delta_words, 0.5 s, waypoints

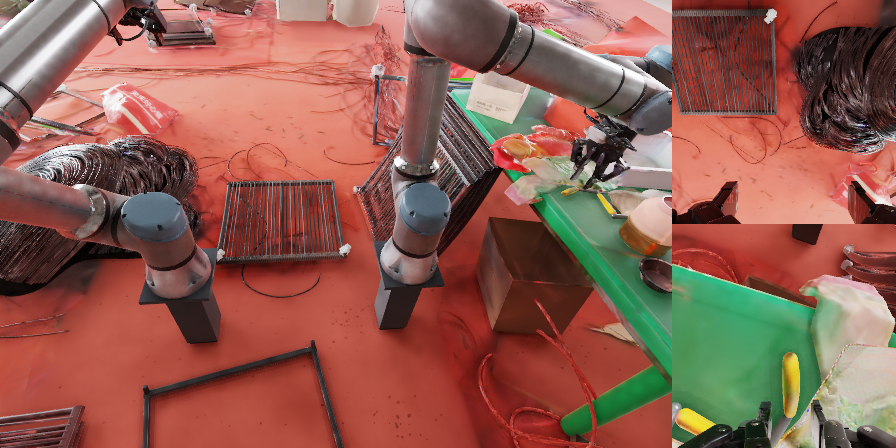R 674 535 721, 0 100 0, -43 0 90, 34. L -452 323 904, -4 87 50, -100 0 -9, 87. Camera 1057, 4 71 70, 100 -6 0

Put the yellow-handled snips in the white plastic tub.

R left 2 down 27 ccw 1 close 1
